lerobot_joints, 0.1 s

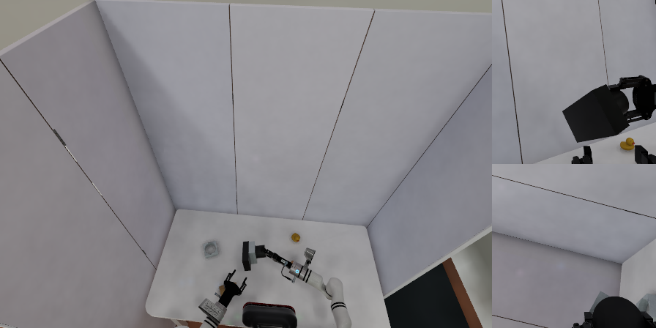R joints 11 117 -91 -61 -62 -61 142, 404 -22 219, 51 86 -4, 20 -17 -97, 56. L joints 41 -129 109 79 49 55 -34, 302 93 185, 86 -51 -3, -51 -86 -10, 53. Camera -70 64 1353, 67 0 -74, 1 -100 1
{"right_j1.pos": 11.3, "right_j2.pos": 117.5, "right_j3.pos": -91.2, "right_j4.pos": -61.3, "right_j5.pos": -62.0, "right_j6.pos": -60.8, "right_j7.pos": 142.3, "right_grip.pos": 90, "left_j1.pos": 40.8, "left_j2.pos": -128.7, "left_j3.pos": 109.3, "left_j4.pos": 78.9, "left_j5.pos": 49.1, "left_j6.pos": 54.6, "left_j7.pos": -33.9, "left_grip.pos": 85}

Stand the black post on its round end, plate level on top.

{"right_j1.pos": 9.6, "right_j2.pos": 120.9, "right_j3.pos": -89.0, "right_j4.pos": -55.7, "right_j5.pos": -56.3, "right_j6.pos": -66.1, "right_j7.pos": 139.4, "right_grip.pos": 23, "left_j1.pos": 40.8, "left_j2.pos": -128.7, "left_j3.pos": 109.3, "left_j4.pos": 78.9, "left_j5.pos": 49.1, "left_j6.pos": 54.6, "left_j7.pos": -33.9, "left_grip.pos": 84}
